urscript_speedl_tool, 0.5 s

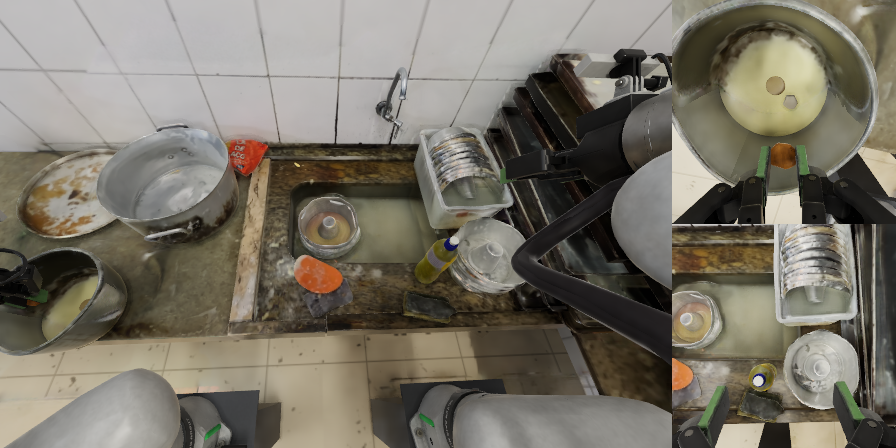R 326 323 292, -3 87 49, 100 0 6, 91. L -560 549 149, 1 100 1, 94 -1 33, 27. Camera 864, 4 86 52, 100 -5 0

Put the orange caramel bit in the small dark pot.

speedl(in_tool([0.000, 0.000, 0.000, 0.00, 0.00, 0.00]), a=5) # right
rq_move(0) # right
speedl(in_tool([-0.005, -0.032, 0.137, 0.00, -0.01, 0.00]), a=5) # left
rq_move(180) # left
